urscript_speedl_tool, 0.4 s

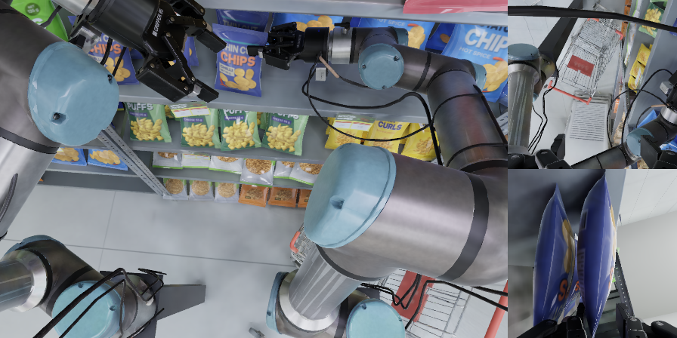R 0 683 519, -97 18 15, -20 -25 -95, 37. L -52 426 279, 69 71 -14, 9 11 99, 81. Camera 840, 0 95 31, 100 0 0

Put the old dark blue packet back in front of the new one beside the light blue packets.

speedl(in_tool([-0.019, 0.007, -0.052, 0.12, -0.02, -0.07]), a=5) # right
rq_move(147) # right
speedl(in_tool([0.000, 0.000, 0.000, 0.00, 0.00, 0.00]), a=5) # left
rq_move(19) # left
